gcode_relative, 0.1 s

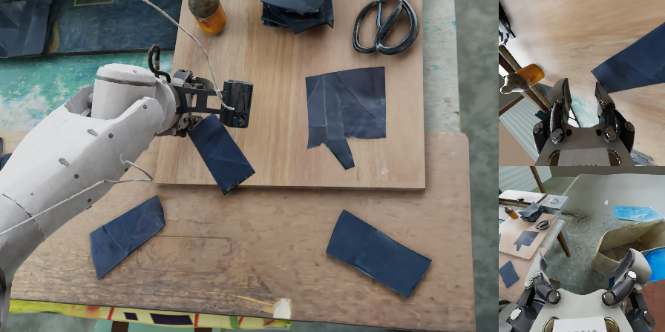R 453 -354 283, 93 23 -28, 24 -97 -1, 126. L 600 331 34, 47 -8 -88, -87 14 -47, 45. Camera 165 5 885, 34 24 -91, 8 -97 -23

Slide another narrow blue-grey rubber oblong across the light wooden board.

T2 G91 G1 X-1.8 Y-1.6 Z0.0 A0.0 B0.0 C0.0 S45.4
